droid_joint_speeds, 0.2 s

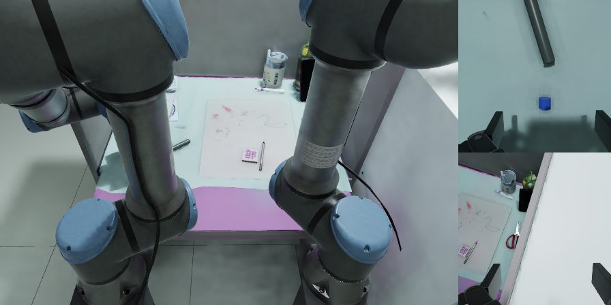R joints 36 -90 39 -52 -67 -69, 428 -447 692, 44 6 -90, 28 -96 8, 88. L joints -63 -86 -139 -46 82 96, 384 271 62, 5 -13 -99, -94 -35 0, 88. Camera -335 6 756, 71 -2 -70, -1 -100 1

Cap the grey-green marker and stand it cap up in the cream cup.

[1.00, -0.13, 0.78, -0.70, -0.26, -0.44, 0.00, 0.00, 0.00, 0.00, 0.00, 0.00, 0.00, 0.00]
